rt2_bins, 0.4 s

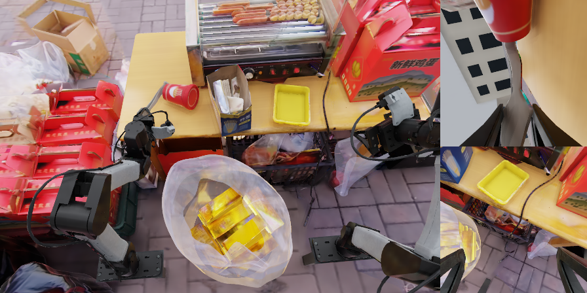R 257 -372 241, 66 21 -72, 40 -91 10, 97. L 485 287 65, 98 4 -20, -21 16 -96, 30. Camera -87 42 816, 48 -1 -88, -7 -100 -2

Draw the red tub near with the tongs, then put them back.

0 128 128 128 128 128 128 1 114 126 180 109 145 120 255
